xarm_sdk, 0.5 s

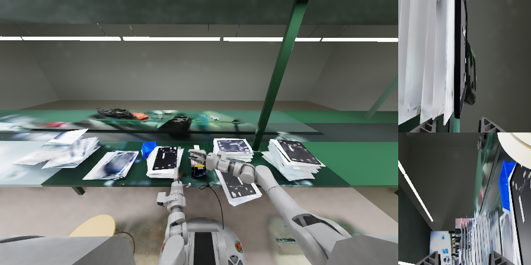R 427 72 199, 44 90 -1, -1 -1 -100, 40. L 392 170 80, 98 17 -5, 5 1 100, 32. Base. Camera -119 25 672, 87 0 -50, 0 -100 0
right.set_servo_cartesian([426.7, 72.5, 199.2, -90.5, 0.4, -26.1])
right.set_gripper_position(285)
left.set_servo_cartesian([392.3, 170.3, 79.7, 93.0, -0.1, 99.8])
left.set_gripper_position(230)
base.move(0.0, 0.0, 0.0)

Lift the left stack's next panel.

right.set_servo_cartesian([425.8, 73.3, 200.5, -90.5, 0.4, -26.1])
right.set_gripper_position(300)
left.set_servo_cartesian([400.6, 173.2, 81.6, 92.8, -0.1, 99.8])
left.set_gripper_position(228)
base.move(-0.1, 0.1, 0.0)
